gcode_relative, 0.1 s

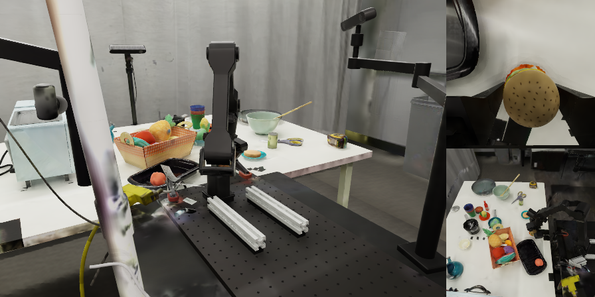R 298 -179 14, 19 6 -98, 24 -97 -1, 69. Camera -684 375 477, 82 -47 -33, -50 -87 -1

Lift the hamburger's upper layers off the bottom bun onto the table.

G91 G1 X-0.7 Y0.6 Z-0.9 A0.3 B0.0 C0.1 S86.0
